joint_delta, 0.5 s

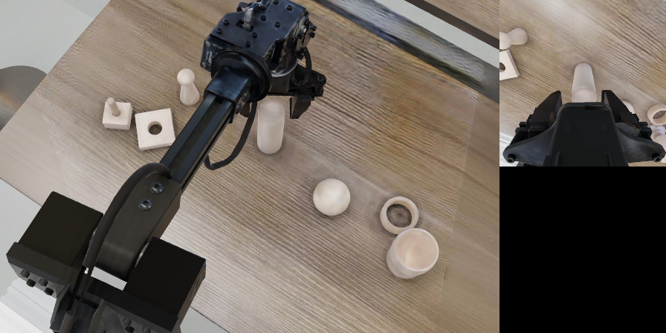R joints 8 9 10 2 71 -25, 318 38 110, 0 0 -100, 50 -87 0, 43. Camera 59 -96 748, 28 17 -95, 53 -85 0

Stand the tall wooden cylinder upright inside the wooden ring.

R495528539504433493501
